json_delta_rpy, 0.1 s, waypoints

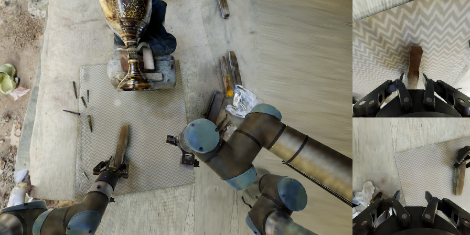R 281 -110 167, 0 1 -100, 34 94 1, 78. L 275 177 46, 53 -19 -83, 34 94 0, 56. Camera 267 -7 820, 18 -15 -97, -22 -97 11

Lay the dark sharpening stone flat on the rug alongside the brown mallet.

{"right": {"position": {"x": 0.0, "y": 0.0, "z": -1.0}, "rotation": {"roll": -0.2, "pitch": 0.3, "yaw": 0.2}}, "left": {"position": {"x": 0.0, "y": -0.6, "z": 11.2}, "rotation": {"roll": -0.1, "pitch": -0.1, "yaw": -0.2}}}
